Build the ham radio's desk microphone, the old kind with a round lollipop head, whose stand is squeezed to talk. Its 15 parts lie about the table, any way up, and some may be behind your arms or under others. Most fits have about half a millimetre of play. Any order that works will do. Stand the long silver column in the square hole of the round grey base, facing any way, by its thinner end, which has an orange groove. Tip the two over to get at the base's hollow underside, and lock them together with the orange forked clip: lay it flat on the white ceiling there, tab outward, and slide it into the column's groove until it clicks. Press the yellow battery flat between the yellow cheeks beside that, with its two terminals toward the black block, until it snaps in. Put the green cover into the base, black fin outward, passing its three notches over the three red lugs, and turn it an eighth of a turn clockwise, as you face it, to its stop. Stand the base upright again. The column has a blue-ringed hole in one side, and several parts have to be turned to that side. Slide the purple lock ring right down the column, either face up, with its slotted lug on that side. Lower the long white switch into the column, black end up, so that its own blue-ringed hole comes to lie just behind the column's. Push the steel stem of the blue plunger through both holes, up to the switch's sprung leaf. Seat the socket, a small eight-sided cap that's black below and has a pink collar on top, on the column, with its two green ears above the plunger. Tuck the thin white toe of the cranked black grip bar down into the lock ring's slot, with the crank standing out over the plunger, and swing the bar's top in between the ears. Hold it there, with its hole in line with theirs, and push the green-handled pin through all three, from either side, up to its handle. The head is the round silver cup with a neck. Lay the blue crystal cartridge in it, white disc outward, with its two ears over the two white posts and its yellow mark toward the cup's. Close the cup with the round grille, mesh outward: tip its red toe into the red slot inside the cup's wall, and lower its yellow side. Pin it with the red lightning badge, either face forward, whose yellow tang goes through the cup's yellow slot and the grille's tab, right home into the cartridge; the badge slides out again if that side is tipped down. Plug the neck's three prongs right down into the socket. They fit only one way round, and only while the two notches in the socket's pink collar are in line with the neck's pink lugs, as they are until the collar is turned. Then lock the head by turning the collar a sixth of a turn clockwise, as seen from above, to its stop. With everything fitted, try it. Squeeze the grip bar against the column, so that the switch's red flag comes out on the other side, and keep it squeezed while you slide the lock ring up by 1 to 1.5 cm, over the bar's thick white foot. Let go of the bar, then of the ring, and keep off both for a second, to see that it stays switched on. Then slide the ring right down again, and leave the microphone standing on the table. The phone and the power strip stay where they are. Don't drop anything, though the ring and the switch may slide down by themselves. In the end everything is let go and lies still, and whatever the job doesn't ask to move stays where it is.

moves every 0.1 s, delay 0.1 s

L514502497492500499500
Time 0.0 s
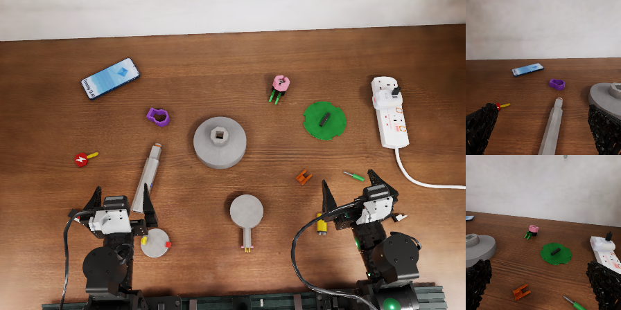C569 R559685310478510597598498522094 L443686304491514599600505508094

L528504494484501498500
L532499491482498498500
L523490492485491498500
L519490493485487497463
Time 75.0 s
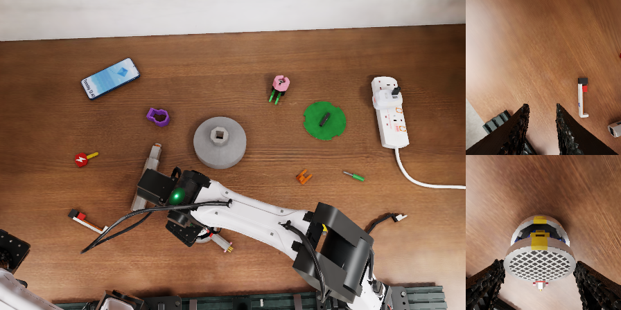C569 R480712291496600504561499579067 L391690268471593524546492588030

L491487484496490504500
L493489485496491503500
L494489485496491502500
L492488487496492503500
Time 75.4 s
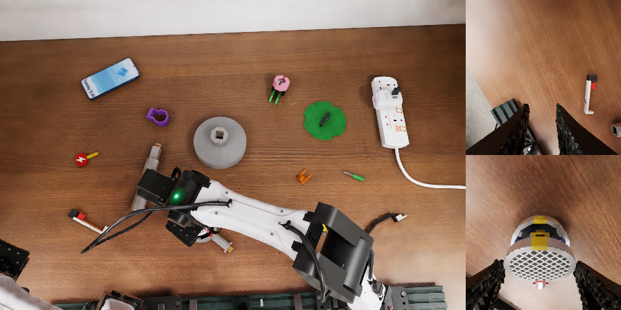C569 R480712291496600504561499579067 L392689264471594519540494591030

L492488489497493503500
L492488490497493503500
L492489490497493503500
L492489490497493503500
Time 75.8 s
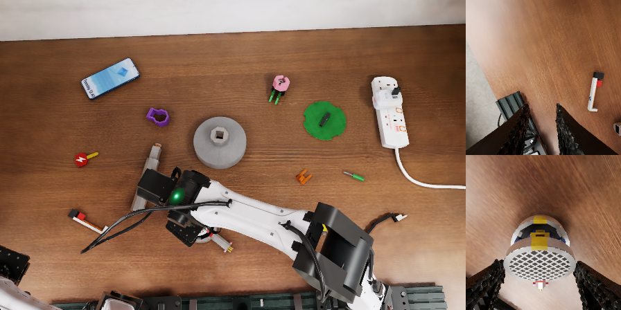C569 R480712291496600504561499579067 L393689261472595515535496593030

L491489491497494504500
L490488494498495504500
L490489496499497504500
L490489497499497504500
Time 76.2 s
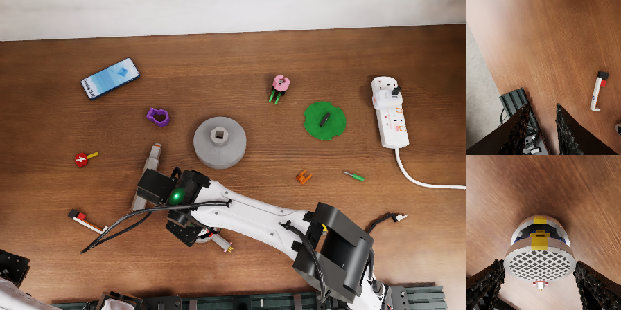C569 R480712291496600504561499579067 L394689259471595512532497595030

L490490498499498504500
L490490499499498504500
L490490499499498504500
L492492499499498503500
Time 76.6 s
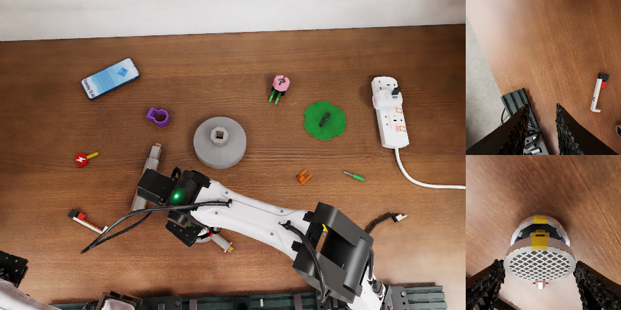C569 R480712291496600504561499579067 L393687258470595512531498595030

L495496499
L497499500
L498501500
L499501501
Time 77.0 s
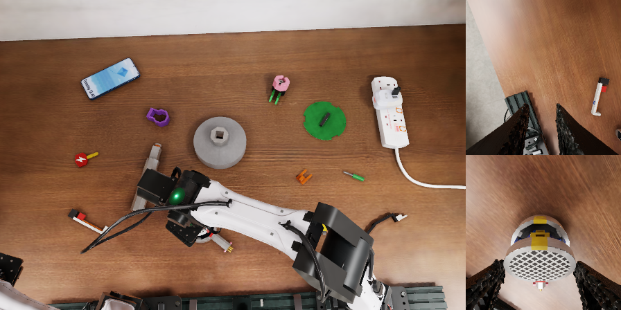C569 R480712291496600504561499579067 L391686258467594511530499596030

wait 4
R500502500
R499504499
R500507499
R500509499
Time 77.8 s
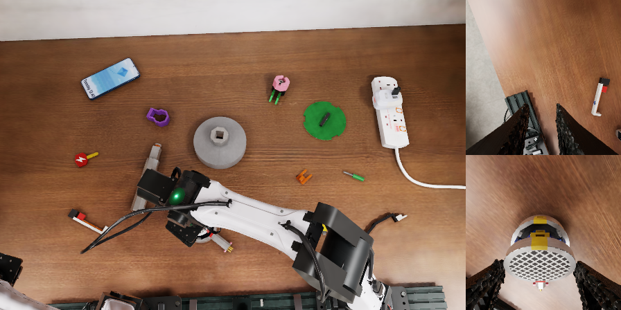C569 R480712291496600504561500579067 L391686258468594510529499596030

R501512499
R503513498
R503511498
R503507498
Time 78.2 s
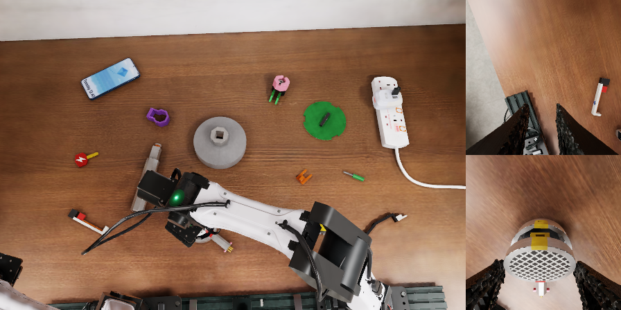C569 R480714291495600504561500580067 L391686258468594510529499596030

R502505499
R502504499
R502504499
R502504499
R502503499
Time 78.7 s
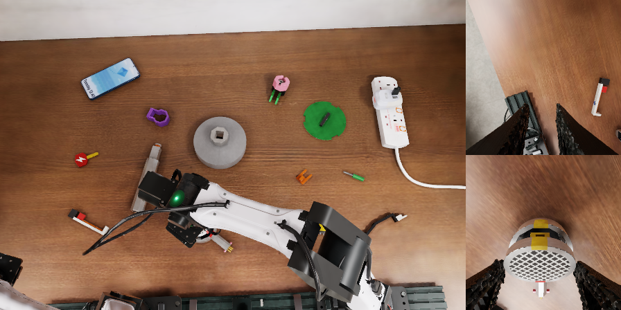C569 R480715291496600504561500580067 L391686258468594510529499596030

R501502500
hold
hold
hold
R501500499500500500509
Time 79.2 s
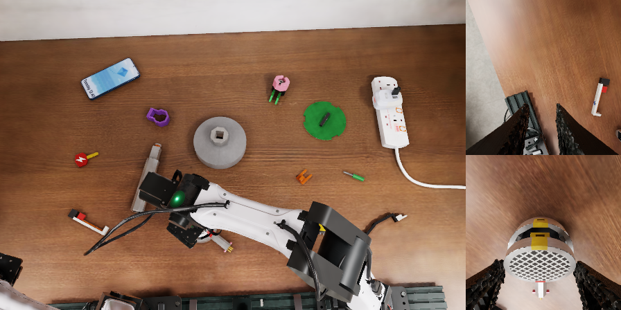C569 R480715291496600504561499580067 L391686258468594510529499596030

R501499499501500501500
R502499498
R502498498
R501496499
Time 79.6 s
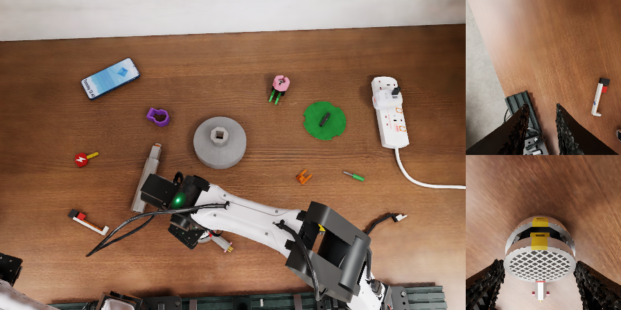C569 R481717290496600504560499580068 L391686258468594510529499596030

R500495499
R500495499
R501495498
R502496498
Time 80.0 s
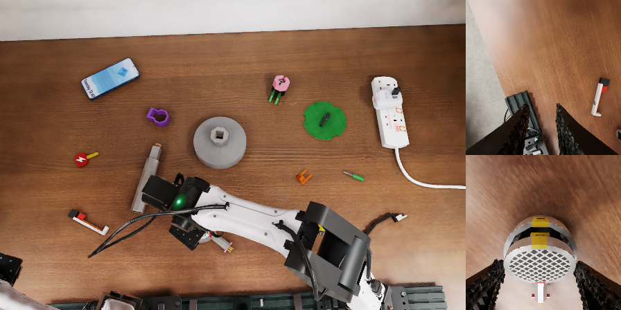C569 R481718290496600504560499580068 L391686258468594510529499596030

R503496497
R504496496
R505497496
R506497495
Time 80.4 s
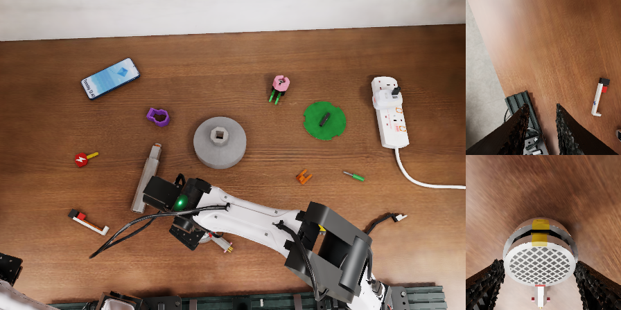C569 R481719290495600504560500580068 L391686258468594510529499596030

R506498495
R506499495499501499500
R507500494
R507501494
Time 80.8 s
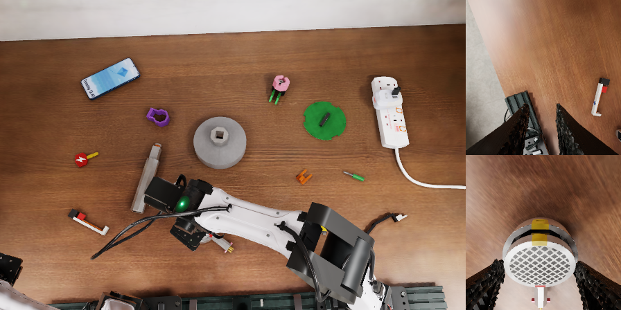C569 R481719290494600505560500580068 L391686258468594510529499596030

R508502494
R509503494
R509504493
R509504493
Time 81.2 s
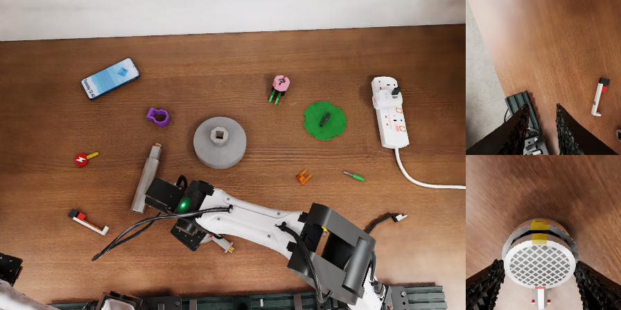C569 R481719290493600506560499580068 L391686258468594510529499596030

R509503493498501497500
R509503494498501497500
R508502494498501498500
R508502495
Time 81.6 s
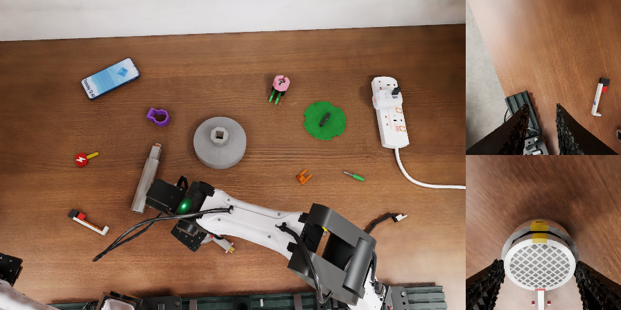C569 R481720290494600506560499580068 L391686258468594510529499596030

R506501495
R503500497
R502500498
R502499498
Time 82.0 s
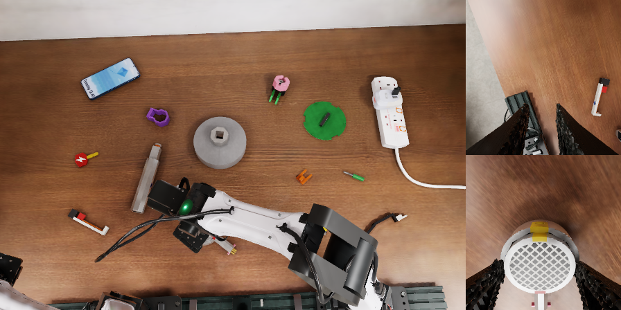C569 R483720289495600505561499579068 L391686258468594510529499596030

R501499498
R501500498
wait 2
R500500499500500500526
R500500500500500500526
R493488504502500503514
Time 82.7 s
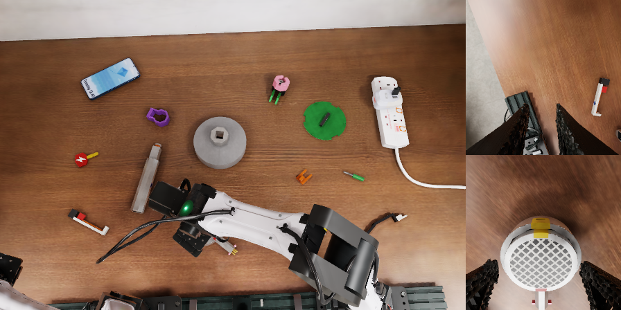C569 R484721287496600503561500579086 L391686258468594510529499596030

R486474510504500505500
R490465508503500504500
R491458507504500505500
R491465507504500506500
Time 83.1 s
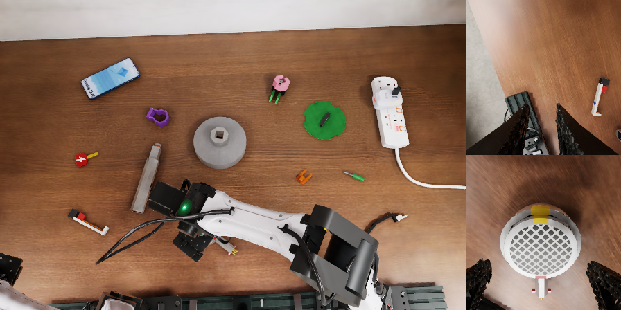C569 R486718286501600501561499580093 L391686258468594510529499596030

R487472509505500507500
R485478510505500507500
R486482510505500507500
R486482510505500507500
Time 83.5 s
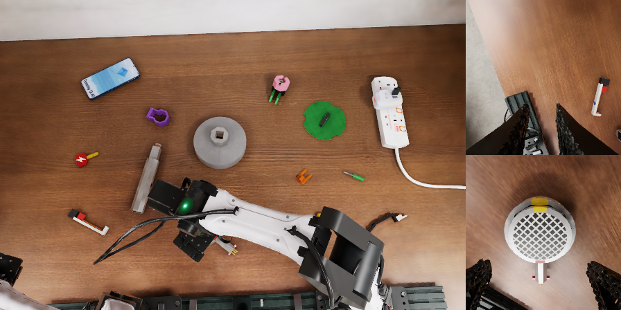C569 R487715286501600501561499580093 L391686258468594510529499596030

R486482509505500507500
R489484508504500506500
R493489506503500504500
R496495504
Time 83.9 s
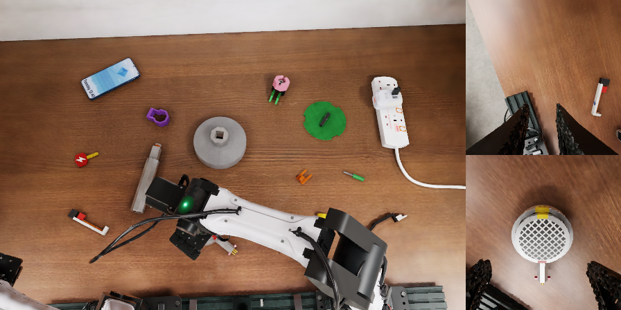C569 R485711287496600503561500579093 L391686258468594510529499596030

R498499502
R499500502
R500501502
hold
hold
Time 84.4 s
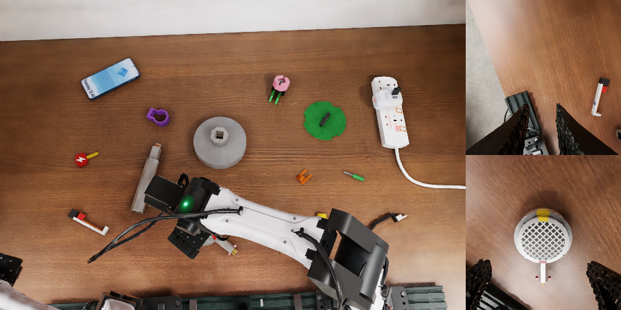C569 R484710287495600503561500579093 L391686258468594510529499596030

hold
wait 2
L502506513500497498500
L504511527500494495500
L506515537499490493500
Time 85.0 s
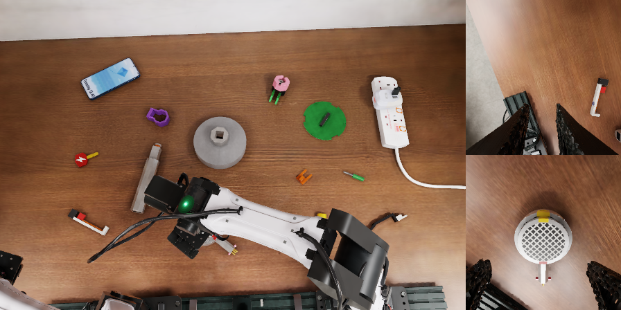C569 R484710287495600503561500579093 L391687260469594511530499595030

L504511526499488495500
L503509526500485497500
L503509529500484497500
L504512536500484496500
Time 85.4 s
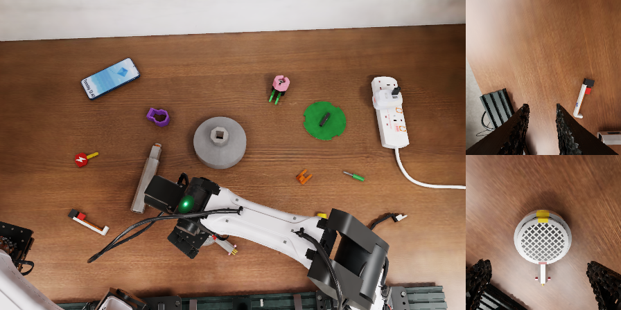C569 R484710287495600504561500579093 L393691272475597508524498597030

L503509524499486497500
L503508525500485497538
L503508530500484497538
L505511537500484496518
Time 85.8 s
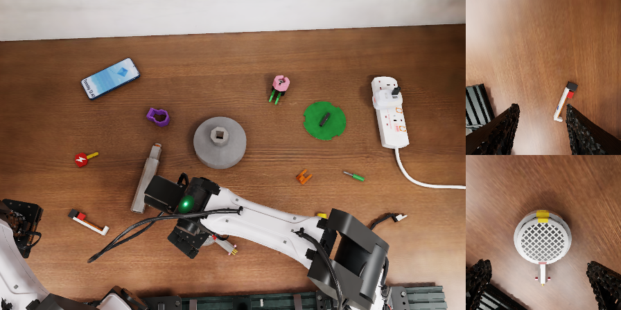C569 R484710287495600504561500579093 L395694282479598505513498599059

L506513538500483496500
L505512539500482496500
L505512539500482496500
L506513539500482495500
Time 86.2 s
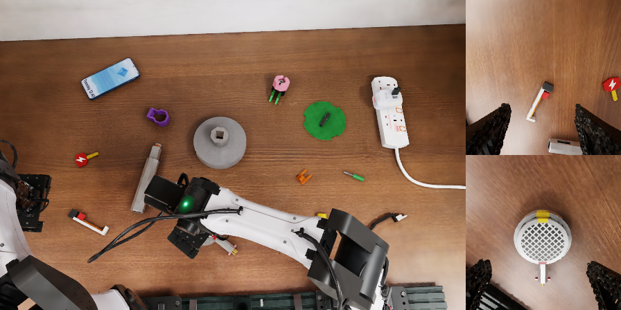C569 R484710287495600504561500579093 L396698296484599502500498600068

L508513538500483495500
L509513539500483494500
L509510525500487495500
L510511525500487494500
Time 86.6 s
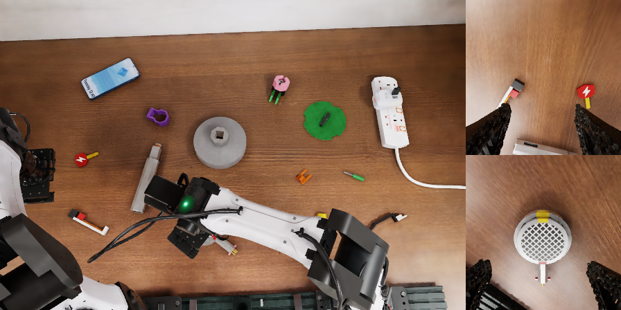C569 R484710287495600504561500579093 L397703311488599501484497599068

L510511529500487493500
L511514538500487493500
L511513525499490494500
L512512522499490494500
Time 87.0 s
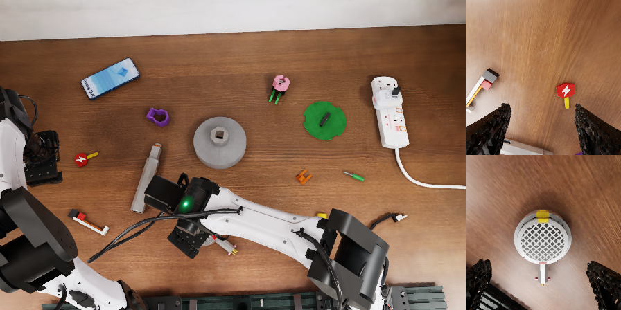C569 R484710287495600504561500580093 L397705321492600502475496597068

L510510521499490494500
L510511524499490494500
L511512520498491494500
L511511516498493494500
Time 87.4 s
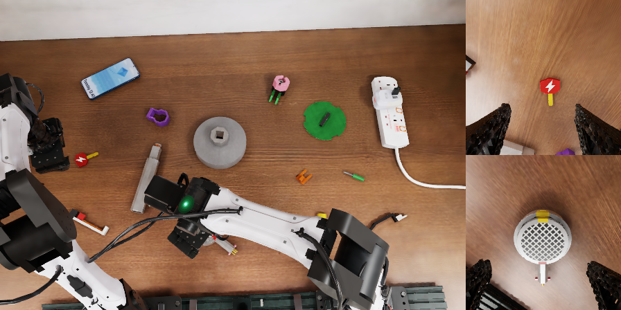C569 R484710287495600504561500580093 L399708330496600502465497594068

L510508511498494495500
L509510505498496496500
L507512501498498497500
L507514500498499497500
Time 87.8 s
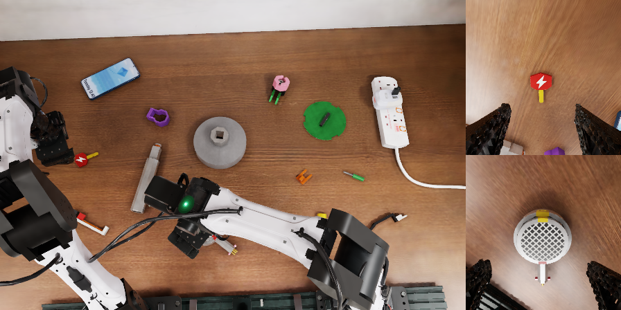C569 R484710287495600504561500580093 L399709333498600502461498592068

L507516499498499497500
L507518498497499497500
L508519495496499497500
L509518494496499497500
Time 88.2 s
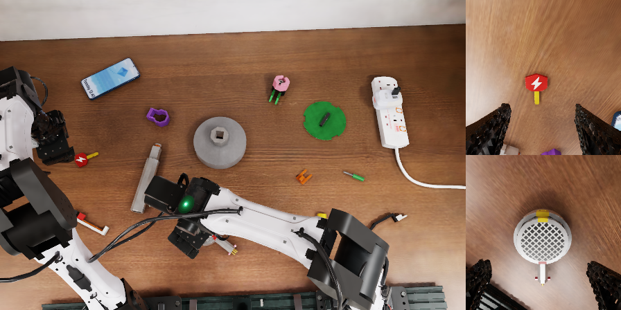C569 R484710287495600504561500580093 L399710335497600503460496592068

L509516492495499497500
L510515491495500497500
L510515491495500497500
L510515491495500496500
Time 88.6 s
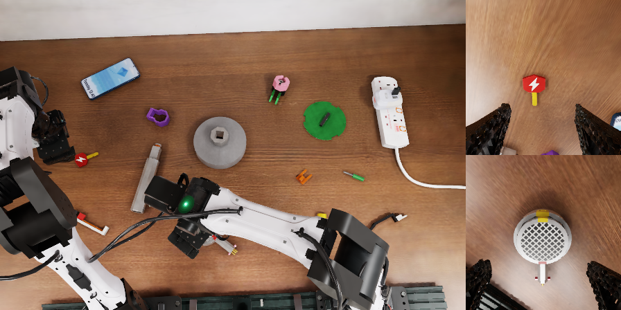C569 R484710287495600504561500580093 L398711335497600504460495591068

L510514491495500496500
L508512493496500497500
L506507495497500498500
L503503497
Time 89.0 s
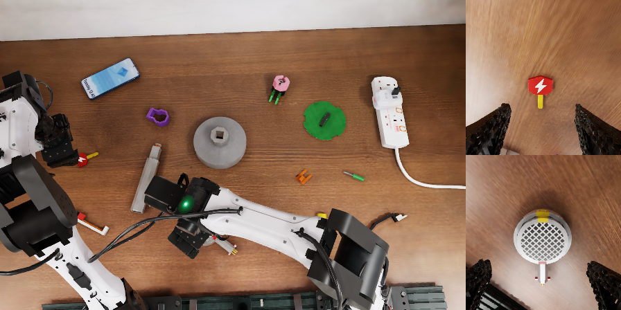C569 R484710287495600504561500580093 L400714334499600501460499591068

hold
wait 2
L500509499
L500517499
L500515499
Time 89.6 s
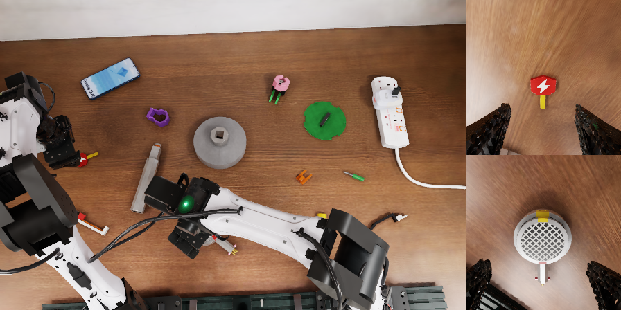C569 R484710287495600504561500580093 L401716333500600500460500591068

L500515500
L499513502
L499513502501501500500
L499512501
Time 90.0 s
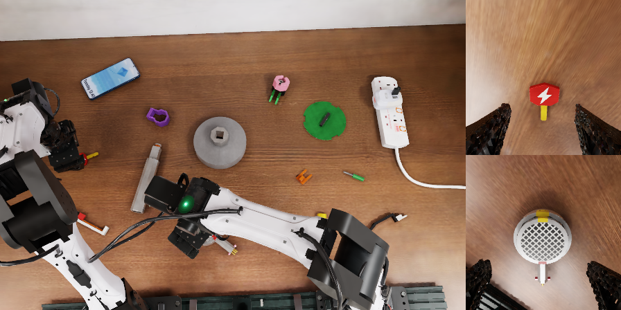C569 R484710287495600504561500580093 L401721333500600499460501591068

L499510501
L499509501
L499507501
L498507501
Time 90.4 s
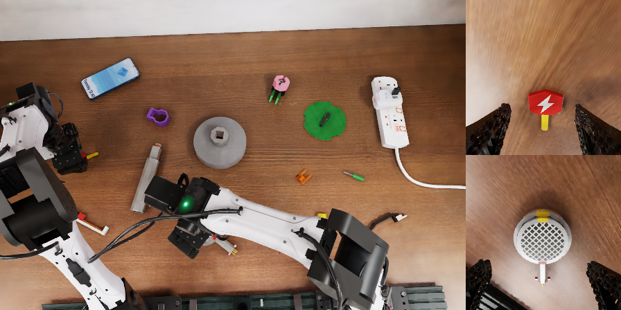C569 R484710287495600504561500580093 L401725333501600499460501591068

L498508502
L498506501
L499504501
L498501501
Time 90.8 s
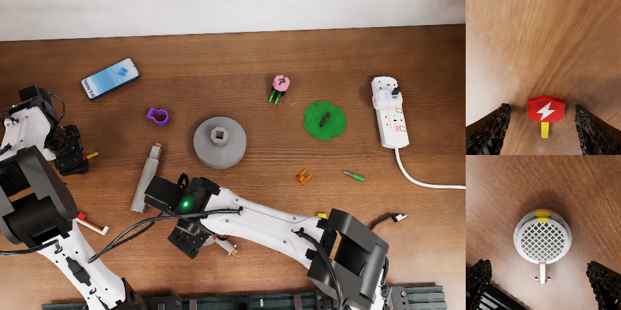C569 R484710287495600504561500580093 L401727333501600499460502591068

L498500502
L498500502
L498500502
L498500502
L498500501
hold
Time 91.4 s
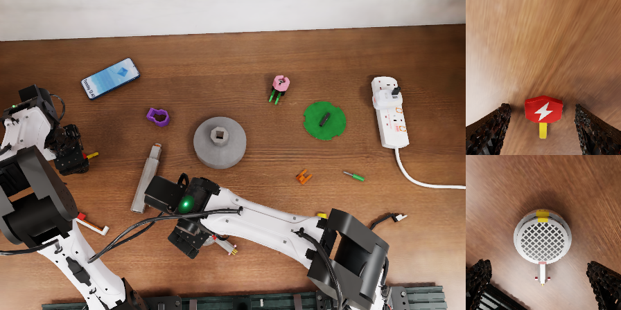C569 R484710287495600504561500580093 L401727333500600500460501592068

hold
L499500499500500500460
L499500499500500500460
L500500500500500500475
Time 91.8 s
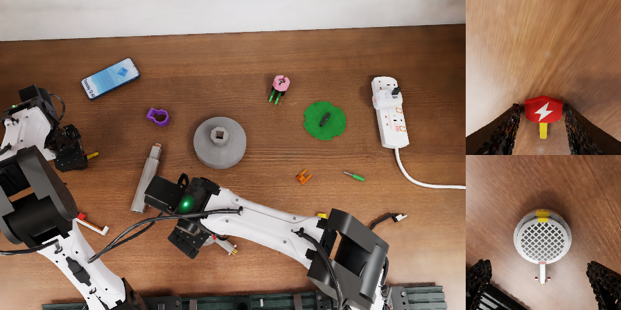C569 R484710287495600504561500580093 L401727333500600500460501592042

L500500500500500500488
L500500500500500500488
L500500500500500500488
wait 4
R512495506501503501500 L501487502502501501490
R525491513503506501500 L502474504503502502490
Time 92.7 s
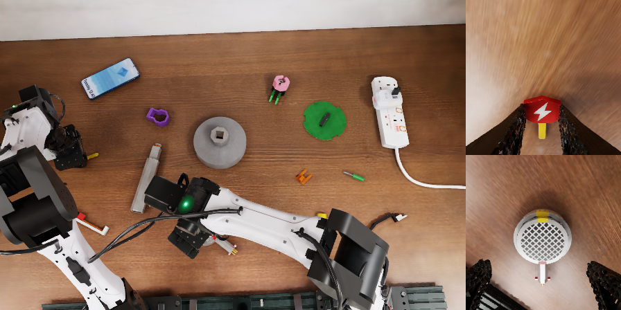C569 R484711287495600504561500580093 L401727333500600500460501592035

R535485519504508503500 L502461506505503503490
R526480519505507504500 L501458509506503503490
R525478519506506505500 L510458506507508503490
R527480518505505504500 L521462499506512503490
